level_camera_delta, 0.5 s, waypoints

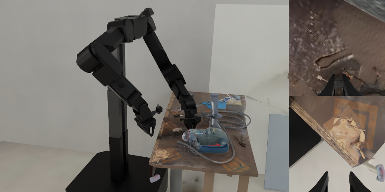R 27 661 1275, 29 94 19, 55 0 -84, 27. L 276 779 1509, 12 95 -29, -93 0 -37, 9. Base. Camera 792, 0 34 94, 100 0 0

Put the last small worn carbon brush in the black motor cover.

R500500499499500499502 L498482514500500500495 B500500500
